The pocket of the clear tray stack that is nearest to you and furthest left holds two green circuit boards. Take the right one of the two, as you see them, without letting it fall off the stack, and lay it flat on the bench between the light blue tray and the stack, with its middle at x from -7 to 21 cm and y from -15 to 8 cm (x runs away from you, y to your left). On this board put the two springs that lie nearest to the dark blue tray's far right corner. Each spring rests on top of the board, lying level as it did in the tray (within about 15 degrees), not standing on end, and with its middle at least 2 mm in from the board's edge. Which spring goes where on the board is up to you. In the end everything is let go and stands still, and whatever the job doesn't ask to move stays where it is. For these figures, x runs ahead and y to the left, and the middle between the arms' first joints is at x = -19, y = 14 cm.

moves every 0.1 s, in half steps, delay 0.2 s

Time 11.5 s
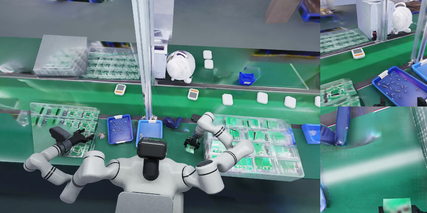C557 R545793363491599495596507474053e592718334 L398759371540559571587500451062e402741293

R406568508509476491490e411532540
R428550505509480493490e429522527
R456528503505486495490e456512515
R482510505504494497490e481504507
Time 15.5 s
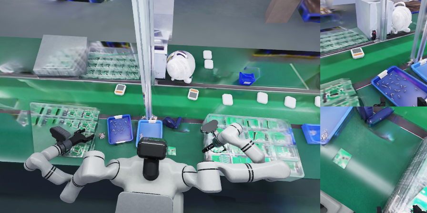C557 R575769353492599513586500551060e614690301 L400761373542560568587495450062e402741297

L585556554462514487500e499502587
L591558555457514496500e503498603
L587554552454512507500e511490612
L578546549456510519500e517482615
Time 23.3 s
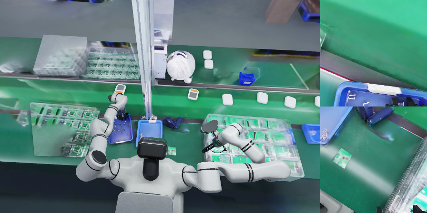C557 R575769353492599513586500551060e614690301 L437810423494599514594500534020e430723360

hold
L498504498
L500504498
L500506500500500500487
L500506500500500500487
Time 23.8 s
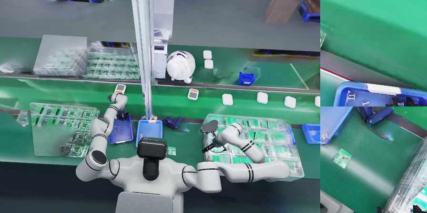C557 R575769353492599513586500551060e614690301 L437810423495599515594500534021e430723360

L498504498498500500493
hold
hold
hold
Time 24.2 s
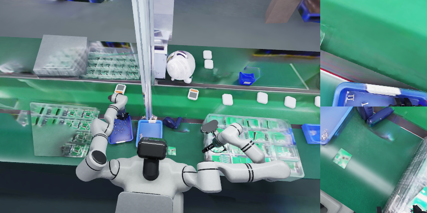C557 R575769353492599513586500551060e614690301 L437811423495599514594500534009e430723360

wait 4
L497484496
L497466496
L518448469504516501500
L537440436508530501500
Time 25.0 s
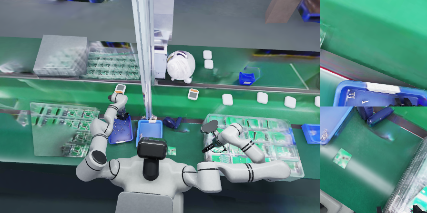C557 R575769353492599513586500551060e614690301 L437807423495599514594500533009e428725358

L541450409504534501500
L537452410504534501500
L544446415506536499500
L542446417506536501500
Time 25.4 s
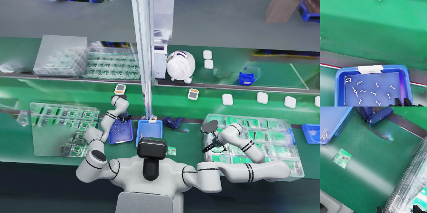C557 R575769353492599513586500551060e614690301 L446794408499598522600499509009e422732351

L545444419506536501500
L546444418504536501500
L525470454502520500500e489488508
L508492489500506500500e483488507
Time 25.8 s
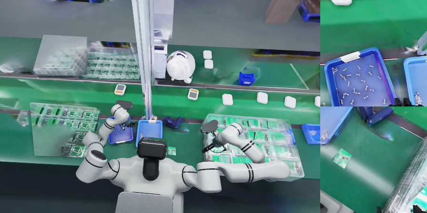C557 R575769353492599513586500551060e614690301 L456781391504596526598500482009e420735347

L494496503
hold
hold
hold
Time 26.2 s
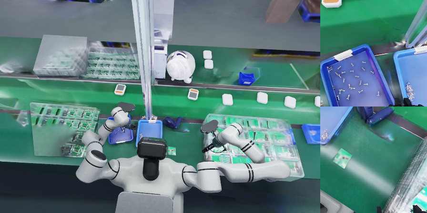C557 R575769353492599513586500551060e614690301 L457780389505596526598500480009e419734348

L516504502500506498500e505498503
L562514497497520496500e520496511
L619524486493538495500e544490524
L665534469491552493500e566486533
L686546448491558493500e580480533
